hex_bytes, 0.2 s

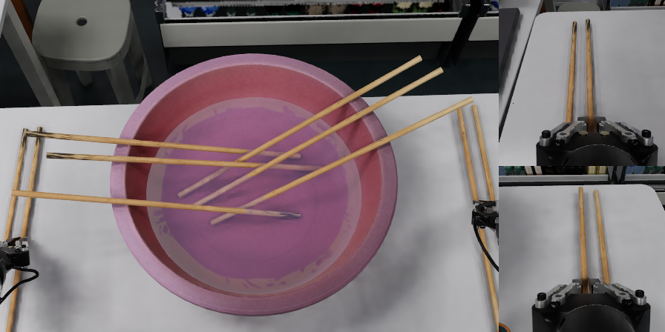R 430 1134 500, -1 79 62, 100 0 2, 11. L -417 1138 428, 0 79 61, 100 -1 1, 11. Camera 1150, 0 89 45, 100 0 0

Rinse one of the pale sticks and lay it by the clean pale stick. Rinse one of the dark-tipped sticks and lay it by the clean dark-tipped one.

8238027BB8008007DAB408218137B58027FF820B49
